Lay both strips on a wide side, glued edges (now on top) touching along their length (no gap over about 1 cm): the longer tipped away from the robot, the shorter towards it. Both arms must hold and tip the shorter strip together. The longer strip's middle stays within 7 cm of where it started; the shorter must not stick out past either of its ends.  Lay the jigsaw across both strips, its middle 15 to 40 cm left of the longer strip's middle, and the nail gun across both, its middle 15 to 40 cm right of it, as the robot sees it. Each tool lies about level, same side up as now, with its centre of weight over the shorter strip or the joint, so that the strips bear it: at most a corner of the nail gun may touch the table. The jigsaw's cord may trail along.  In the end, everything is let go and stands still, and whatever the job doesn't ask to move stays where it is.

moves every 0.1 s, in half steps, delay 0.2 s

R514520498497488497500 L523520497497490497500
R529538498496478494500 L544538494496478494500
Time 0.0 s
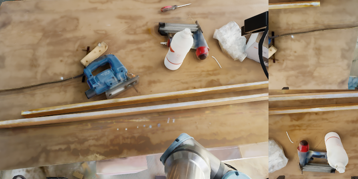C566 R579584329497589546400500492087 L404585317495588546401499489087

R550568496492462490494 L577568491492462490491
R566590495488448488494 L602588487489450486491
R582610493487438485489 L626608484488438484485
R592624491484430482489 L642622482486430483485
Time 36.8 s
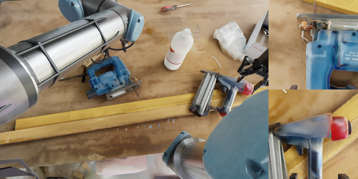C566 R610647324492599486587499451058 L489661360513597477412500452068

R500494500
hold
hold
hold
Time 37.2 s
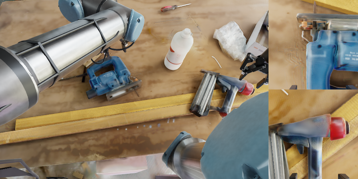C566 R610644324492599485587499451058 L489661360513597477412500452068

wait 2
L502516496
L504532491
L507546490
L508556486
L508558486
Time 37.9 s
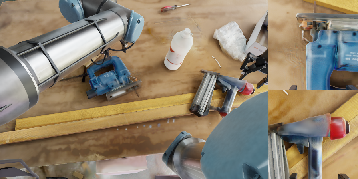C566 R610644324492599485587500451058 L489662360513597477412501452068

L508556486
L508552488
L506550487
L505548489
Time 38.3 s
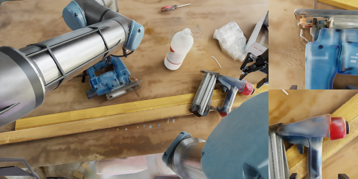C566 R610644324492599485587500451058 L490668358513597477412500452068

L505548489
L508548488
L508546488
L508546488
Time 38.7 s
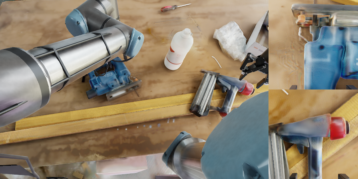C566 R610644324492599485587500451058 L491674357513597477412500452068

L507544490
L504538491
L503532493
L502522495
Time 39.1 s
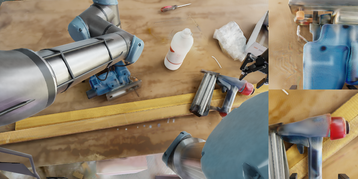C566 R610644324492599485587500451058 L491679356513597477412500452068

L502514496
L502508496499498502460
L501504498499498502460
L501502498499498502460
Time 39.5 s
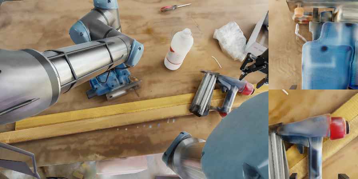C566 R610644324492599485587500451058 L492682355513597477412500452068

hold
L500498500500500500460
L498492499500500500460
L499488497490500493460
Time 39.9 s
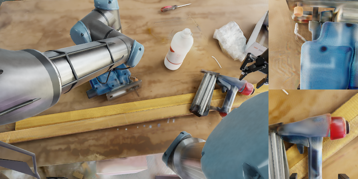C566 R610644324492599485587500451058 L492683355512597477413500451049

L499488497482500487460
L502486496468500479490
L504488495459500475490
L504488495459500475490
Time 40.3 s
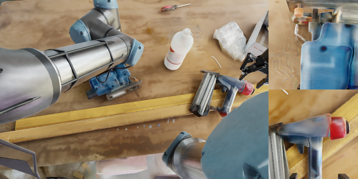C566 R610644324492599485587500451058 L492682354514595474413499451049

L506486496460500476490
L504480495471500482490
L503474497481500489490
L502468501492500494490
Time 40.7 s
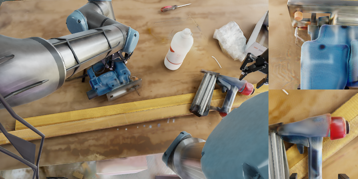C566 R610644324492599485587500451058 L492681353523588458413500451049

L501462503501500498490
L500464504506500501490
L500464504508500501490
L500472504507500503490
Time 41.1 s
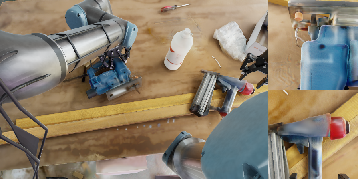C566 R610644324492599485587500451058 L492679353525585453413499451049

L501480503
L501484503
L501488503
L501488503
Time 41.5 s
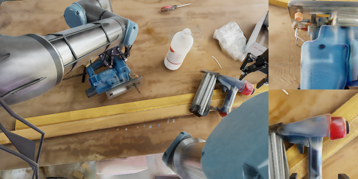C566 R610644324492599485587500451058 L492677353524586456413499451049

L502490501
L502492501
L502496501
hold
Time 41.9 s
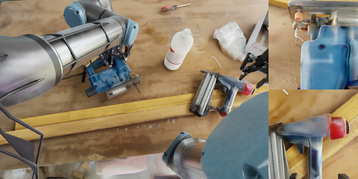C566 R610644324492599485587500451058 L492676353524587456413499451049

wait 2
L500490500
L498480499
L490462489
L481446478
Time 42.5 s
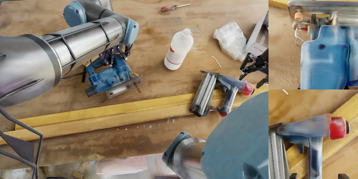C566 R610644324492599485587500451058 L492675353524587456413500451049

L465438451500496500490
L448436426498492499490
L433450395498486499490
L424466372498480499490
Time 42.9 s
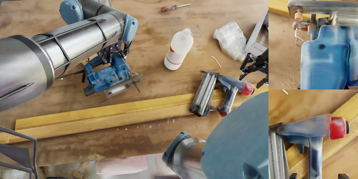C566 R610644324492599485587500451058 L491669351524587457413500451049

L420490355500476500490
L419508343500472500490
L424528352500474500490
L429540361500474500490
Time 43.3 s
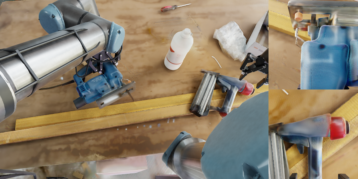C566 R610644324492599485587500451058 L482664337528586458417500445049

L443550391500480500490
L457556415500484500490
L472556446500490500490
L482552466500494500490
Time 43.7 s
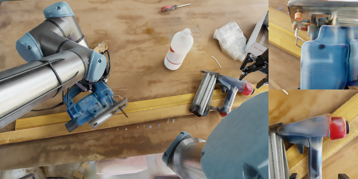C566 R610644324492599485587500451058 L474668320532586461423500437049

L490544483
L493536490
L496528494
L497522497
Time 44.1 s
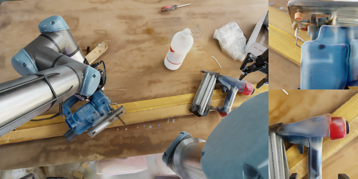C566 R610644324492599485587500451058 L472673316533587463425500434049

L497516497
L496510498
L498508499
L498506499
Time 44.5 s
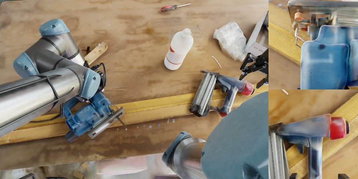C566 R610644324492599485587500451058 L471676315533587463425500434049

L498506499
L499504497
hold
hold
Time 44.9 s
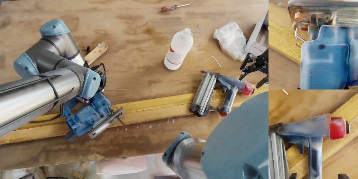C566 R610644324492599485587500451058 L471676315533587462425500434049

hold
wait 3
L499498502500500500514
L499500502500500500505
L498496504500500500519
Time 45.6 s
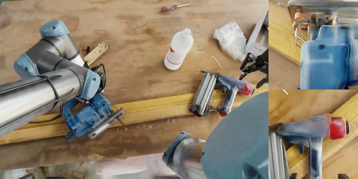C566 R610644324492599485587500451058 L471677315533586462425500434049

L495492506500500500519
L489474515500500500519
L480460520500500500509
L471432531500500500508
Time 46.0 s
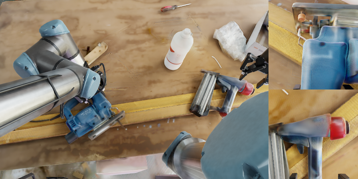C566 R610644324492599485587500451058 L471676315533586462425500434059

L462410540
L452382553
L444360562
L446368557
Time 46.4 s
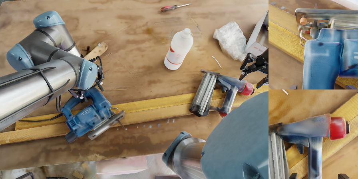C566 R610644324492599485587500451058 L468669319534586462425500434067

L451382550
L465418535
L475448522
L486474511
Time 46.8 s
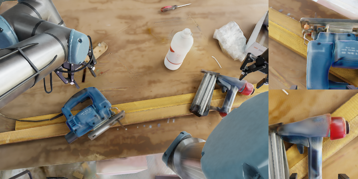C566 R610644324492599485587500451058 L463653325534586462425500433068

L491488505
L495496502
L495498502
L497500501
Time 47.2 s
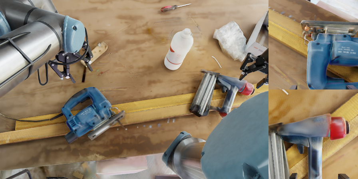C566 R610644324492599485587500451058 L461649327534586462425500434068

hold
hold
hold
hold
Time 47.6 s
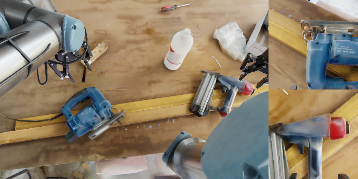C566 R610644324492599485587500451058 L460648327533586462425500434068

hold
hold
hold
hold
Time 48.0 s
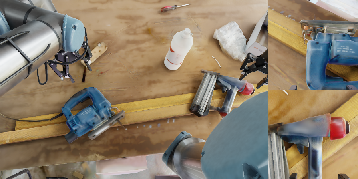C566 R610644324492599485587500451058 L460648328533586462425500434068

hold
hold
hold
hold
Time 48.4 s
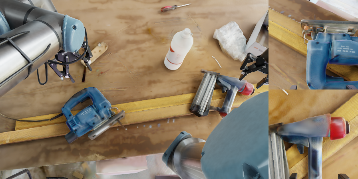C566 R610644324492599485587500451058 L460648328533586462425500434068

hold
hold
hold
hold
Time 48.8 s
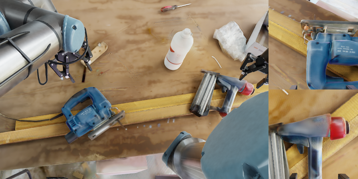C566 R610644324492599485587500451058 L460648327533586462425500434068

done
